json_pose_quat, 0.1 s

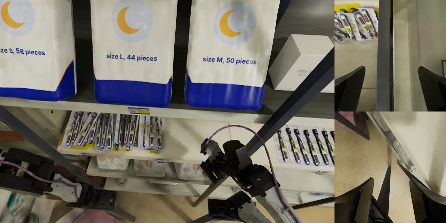R 139 -183 137, 39 55 -74, 82 -58 0, 58. L 108 589 214, 49 0 -87, 0 100 0, 87. Camera -110 -17 912, 55 3 -84, 7 -100 2
{"right": {"position": [0.139, -0.183, 0.137], "rotation": [0.166, -0.829, -0.428, -0.321], "gripper": 0.058}, "left": {"position": [0.108, 0.589, 0.214], "rotation": [0.251, 0.001, 0.968, -0.001], "gripper": 0.087}}

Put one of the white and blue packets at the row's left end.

{"right": {"position": [0.174, -0.151, 0.145], "rotation": [0.161, -0.849, -0.352, -0.360]}}
